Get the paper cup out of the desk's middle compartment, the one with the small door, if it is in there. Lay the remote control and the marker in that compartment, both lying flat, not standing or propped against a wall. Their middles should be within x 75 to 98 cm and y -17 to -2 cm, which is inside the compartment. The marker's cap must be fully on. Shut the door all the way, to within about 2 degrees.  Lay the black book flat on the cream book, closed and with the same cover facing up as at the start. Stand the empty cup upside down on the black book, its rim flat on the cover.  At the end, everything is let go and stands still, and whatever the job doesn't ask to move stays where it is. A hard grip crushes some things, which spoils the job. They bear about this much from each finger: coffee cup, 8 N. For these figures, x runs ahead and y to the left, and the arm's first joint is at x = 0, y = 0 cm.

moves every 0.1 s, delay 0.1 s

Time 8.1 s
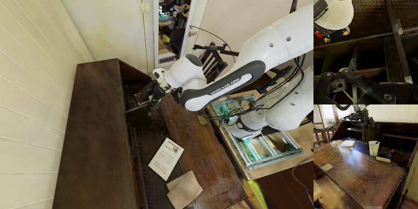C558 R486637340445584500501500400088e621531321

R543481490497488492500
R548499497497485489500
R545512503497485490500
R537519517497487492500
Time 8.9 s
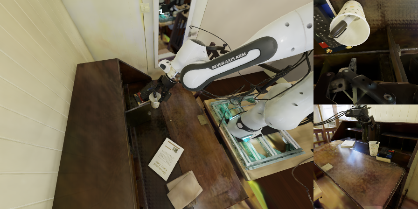C558 R501638351456589488520497402088e627529321

R507514525495489502489
R504515529494489503491
R501512523495491503500
R499515524495491504500
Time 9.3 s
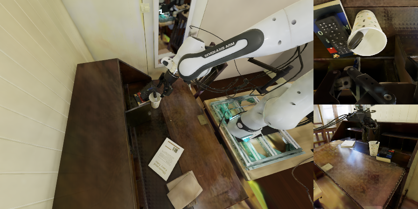C558 R504643362455588484527496404077e624531325

R497517524495490506500
R497520527494489507500
R496516521494491506500
R494519522495491508500
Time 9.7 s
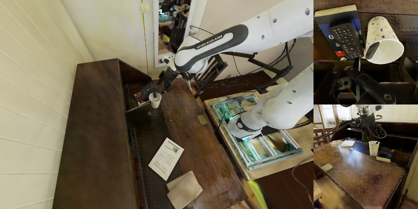C558 R505649372452586480533496406077e620533331

R492521522495490509500
R491524522495490511500
R492520518495491509500
R491519515496492509500
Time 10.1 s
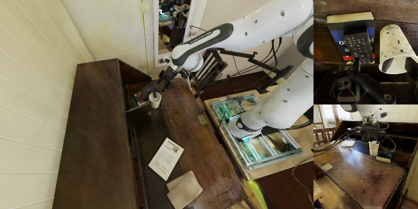C558 R505656381448582475540497408077e615537338

R490516511496492509500
R489512507496493509500
R489510504496494508500
R490507502496494508500
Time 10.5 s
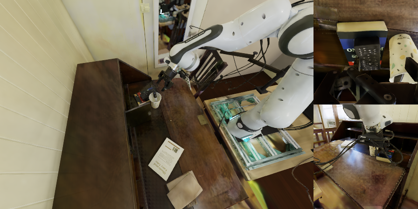C558 R504662387446579472544499410077e611540345

R490504500496495507500
R491502499496495507500
R492501498497496506500
R492500498497496506500
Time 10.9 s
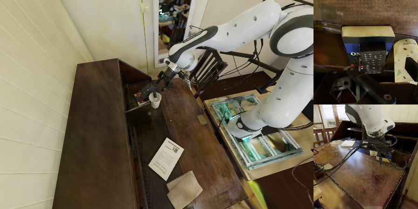C558 R503666389444577470546500411077e610543348

R492500497497496506500
R492499496496496506500
R493497494496497506500
R493495493496497505500
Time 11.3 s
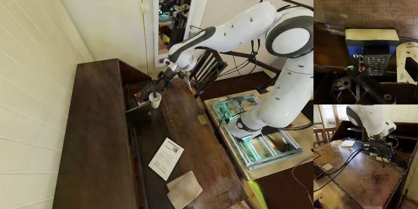C558 R503667391443576469548500412077e609544350

R493493492497498505500
R493492491497498504500
R493492490497498504500
R495494491497498503500
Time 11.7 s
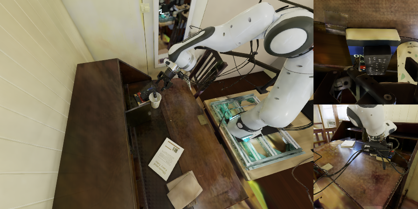C558 R502667390442575468548500413077e608545351

R497496494498499502500
R499497497
hold
hold
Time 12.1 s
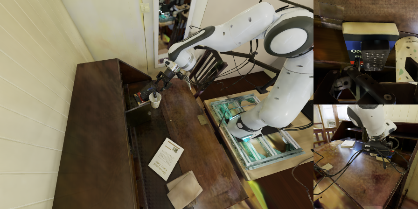C558 R501666389441573466549499413077e609545351

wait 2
R500501500500499500500
R498503501500497500500
R495506502500495500500
R492510504501494499500
R485521500501495499500
